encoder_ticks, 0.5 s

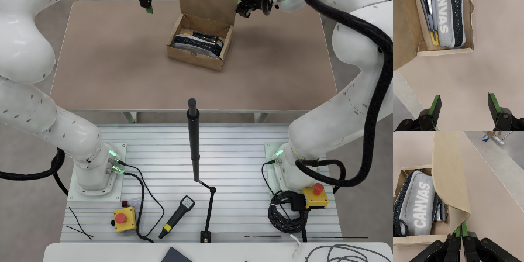R joints 17 -2 -3 -132 72 138 -108, 543 -156 154, 24 72 -65, 95 -33 -1, 0. L joints -25 -6 -4 -110 0 105 83, 469 149 251, 0 0 -100, -95 32 0, 78. Camera -297 -8 945, 37 1 -93, 0 -100 -1
2247,2027,2018,542,2863,3621,820,0,1759,1983,2006,797,2052,3247,2989,78

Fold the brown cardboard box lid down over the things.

2280,1946,2049,434,2925,3675,796,0,1766,1973,2016,814,2052,3220,3003,78
